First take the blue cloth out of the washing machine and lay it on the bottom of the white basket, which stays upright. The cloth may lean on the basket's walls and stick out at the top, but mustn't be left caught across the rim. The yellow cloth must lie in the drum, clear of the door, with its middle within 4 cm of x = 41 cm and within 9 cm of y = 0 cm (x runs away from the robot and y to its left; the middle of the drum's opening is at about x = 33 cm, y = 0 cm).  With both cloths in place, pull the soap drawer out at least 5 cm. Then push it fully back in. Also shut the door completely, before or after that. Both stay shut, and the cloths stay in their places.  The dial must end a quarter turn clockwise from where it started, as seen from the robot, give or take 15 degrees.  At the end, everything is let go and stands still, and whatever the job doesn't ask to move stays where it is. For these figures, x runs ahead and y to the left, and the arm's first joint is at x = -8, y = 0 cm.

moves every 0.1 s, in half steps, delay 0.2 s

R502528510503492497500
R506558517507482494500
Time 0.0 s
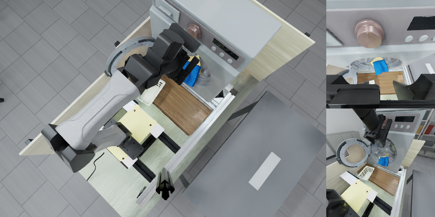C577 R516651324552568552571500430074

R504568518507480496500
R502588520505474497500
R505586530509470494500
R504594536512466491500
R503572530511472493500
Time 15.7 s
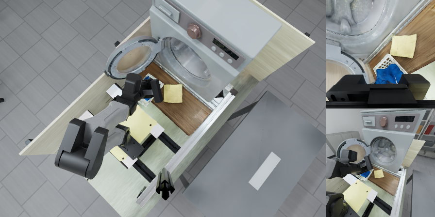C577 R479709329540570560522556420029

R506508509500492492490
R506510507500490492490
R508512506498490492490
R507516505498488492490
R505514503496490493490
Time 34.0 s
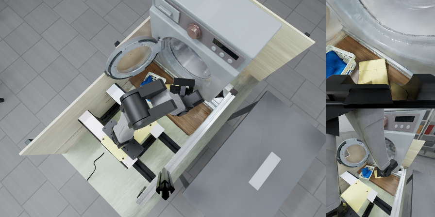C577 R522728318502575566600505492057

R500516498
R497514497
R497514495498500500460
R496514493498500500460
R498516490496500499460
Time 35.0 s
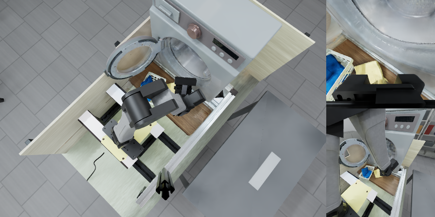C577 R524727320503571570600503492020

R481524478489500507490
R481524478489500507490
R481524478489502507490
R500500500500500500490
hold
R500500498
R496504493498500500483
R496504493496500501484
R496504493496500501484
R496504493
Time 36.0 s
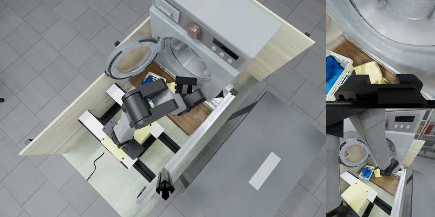C577 R525726321504571571600503492017

R496506491
R494506491
R494506491
R494504493
R494504493
R493496477492500502490
R491486461489500505490
R492470446485500506490
R490456437483500508490
R494440438487500507487
R499422449493498504487
R498402466498496502487
R493392477
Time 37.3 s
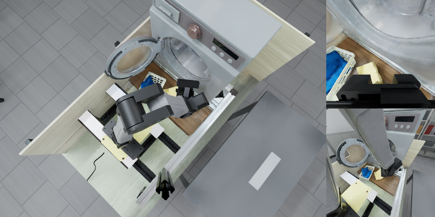C577 R526720312503576565599504490014

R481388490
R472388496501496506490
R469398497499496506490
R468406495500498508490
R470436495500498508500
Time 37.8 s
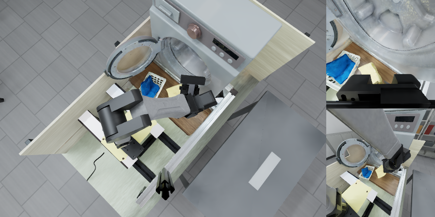C577 R528701311505576565600502491000

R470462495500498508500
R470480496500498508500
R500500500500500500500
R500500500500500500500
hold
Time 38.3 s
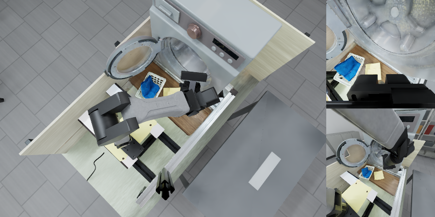C577 R526696310503577564599505491000

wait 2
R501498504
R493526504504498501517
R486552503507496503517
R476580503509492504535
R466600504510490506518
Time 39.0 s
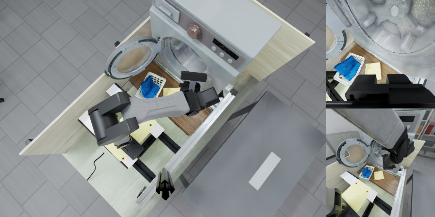C577 R527697310504577564599503490020

R477578505511492504510
R486570509514492499515
R493564514518492496517
R492556512516492496509
R490556510512494497500
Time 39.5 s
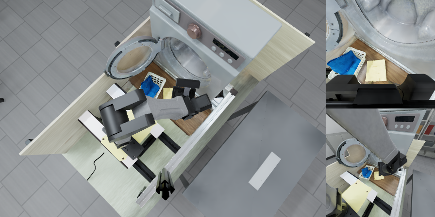C577 R521713310497575566599509494057

R498548511511494495500
R500540510511496495500
R497540507510496498500
R495534507508498498500
R495532507508498498500
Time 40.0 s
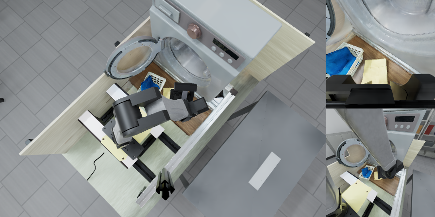C577 R521722310496574567600509497055

R493526504508498500500
R492522502506498501500
R490522502506498501500
R488524503506498501500
R488526503507498503500
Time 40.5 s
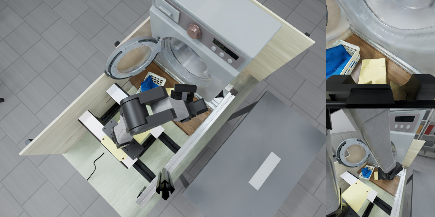C577 R522726311497573568600507497055

R488526501505498503500
R488520501505498503500
R488514501
R489514498
R489514498
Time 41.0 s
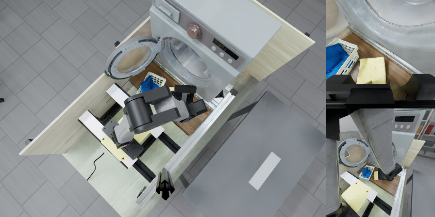C577 R522728311497573569600507497055

R489514498
R489514496
R488514494
R488512492
R488512492
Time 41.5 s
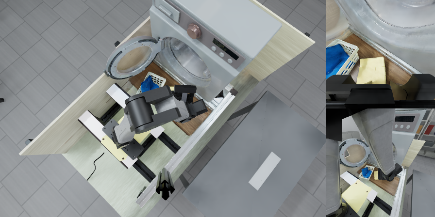C577 R522728312496571571600507498055

R490512490
R490514490
R490512490
R490512490495500503460
R490512490495500503460
R491514490494500501460
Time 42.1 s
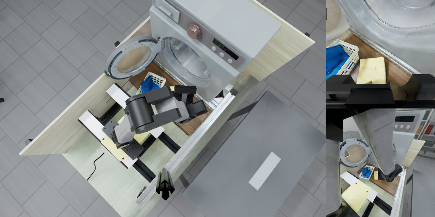C577 R521728313496569572600508498041

R486516483491502504479
R485520481487502505483
R485520481487502505483
R485520481487502505483
R483518481493502514490
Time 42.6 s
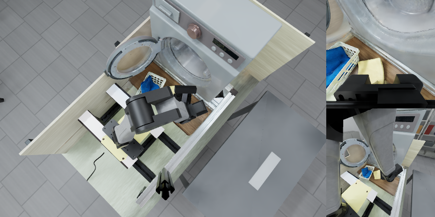C577 R522727314497567574600506499017

R483516481499504525490
R481514480506504536490
R477512481510502545490
R474510483510502543490
R472506484507500539490
R472506484500498529490
R472506484495498522490
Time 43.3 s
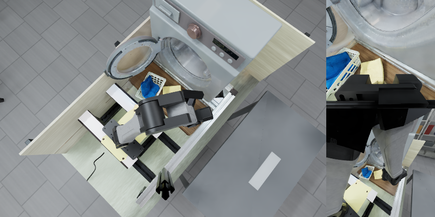C577 R523727313487556582597525498016

R472506486491498516490
R475506487491500514490
R478506486492500512490
R481506488492500510490
R483506488492500510490
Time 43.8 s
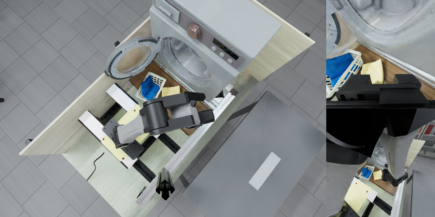C577 R522727313484554583596529499015

R488506491494500508490
R494506491493500504490
R501506494
R505504497
R505504497497500497490
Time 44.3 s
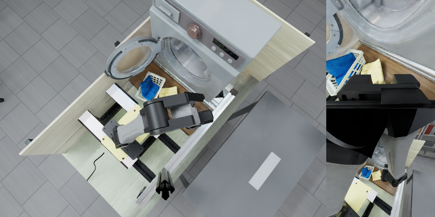C577 R519728312481555582594535499011

R505504497497500497490
R503504497497500497490
R503504497
R503496497
R503488497
R503480497
R506472499
R508464498
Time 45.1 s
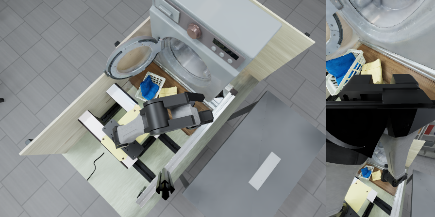C577 R519728312481555581594535498011

R511456502501500494490
R513458505505500493490
R515458513508500492490
R518458516512500491490
R521458520514500491490
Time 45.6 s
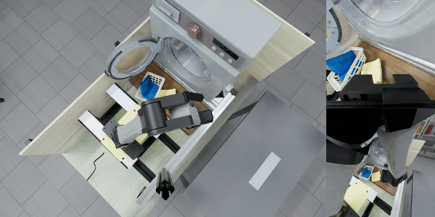C577 R517728309479561577593537496011

R521458520514500491490
R521458522516500490490
R521462520514500491490
R517470519515500493490
R509480514512500497490
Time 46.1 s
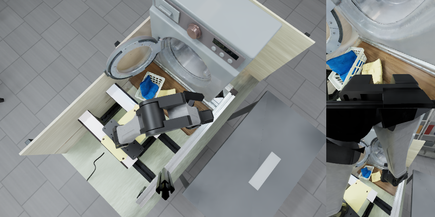C577 R519725309480560577594535497011

R502490510508500500490
R501496506
hold
hold
hold
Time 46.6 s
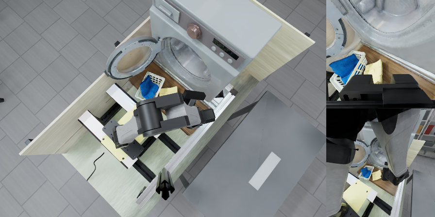C577 R519722311481556580594534498011

hold
hold
hold
R512488489500506500490
R522476479500510502490
R530456469503516503490
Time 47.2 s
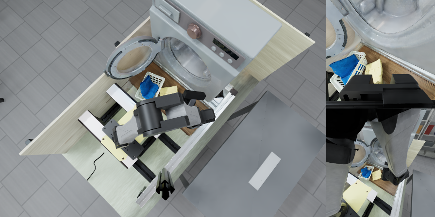C577 R520722311481556581594534498011

R527442467505520505490
R510424479509530510490
R493414489514538515490
R476416503517546521490
R470426511518550525490
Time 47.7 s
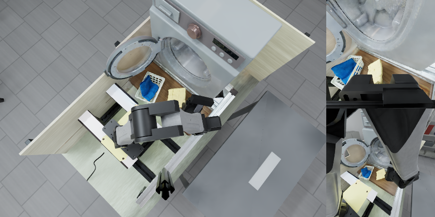C577 R528710305496553584594532485011

R474440522520554524490
R484446528519556522490
R490452535521556520490
R495456542520558518490
R500462547518560516490
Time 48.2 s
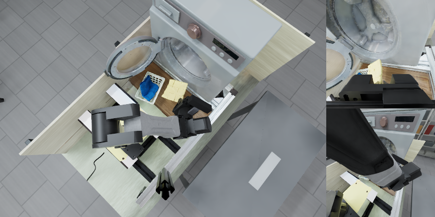C577 R521697308517544588581544462011

R505464548518562516490
R519466557518564516490
R531472563520566516490
R548488567517558512490
R561502562513550511490
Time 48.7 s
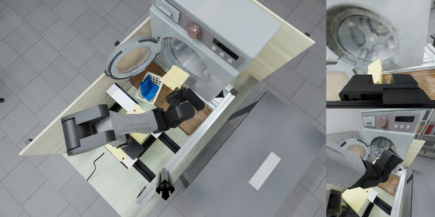C577 R519689320538538584565554446011

R558514540508538508490
R564514539506530507490
R565504543506524501490
R560504548506518499490
R546514541504514499490
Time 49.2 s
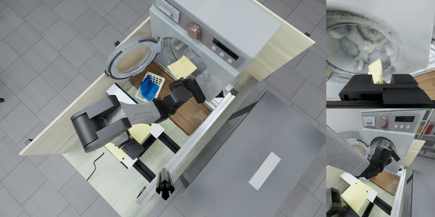C577 R527691331550538578551559438010

R535522529504512499490
R528526522502510500490
R522524517502510500490
R520518516502508500490
R518516514504508499490
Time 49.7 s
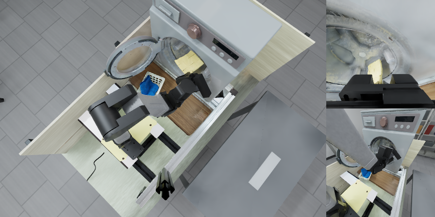C577 R532694336553538576549559436010

R517520512502506500490
R513524511502506500490
R511522512
R509516510
R508510508
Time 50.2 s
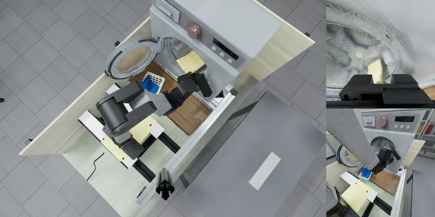C577 R534697338554537576549559436010

R508508506502506502490
R508510506502506502490
R507512505500506502490
R505512505
R503510503
